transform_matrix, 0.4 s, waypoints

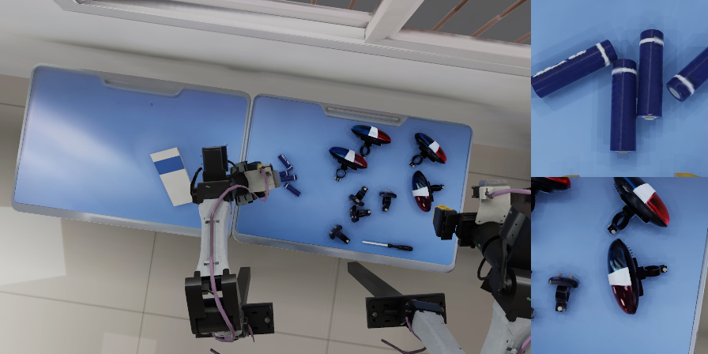R 279 -276 305, 48 -2 -87, -2 -100 1, 94. L 372 132 50, 14 -65 -75, -98 -19 -2, 34. Camera 333 132 1217, 4 -1 -100, -5 -100 0
right matrix: 0.875 -0.017 0.484 0.279 -0.008 -1.000 -0.019 -0.276 0.484 0.013 -0.875 0.305; gripper: 0.094
left matrix: 0.132 -0.982 0.138 0.372 -0.740 -0.190 -0.645 0.132 0.660 -0.017 -0.751 0.050; gripper: 0.034

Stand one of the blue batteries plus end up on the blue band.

left matrix: 0.099 -0.988 0.116 0.378 -0.703 -0.152 -0.694 0.111 0.704 -0.013 -0.710 0.007
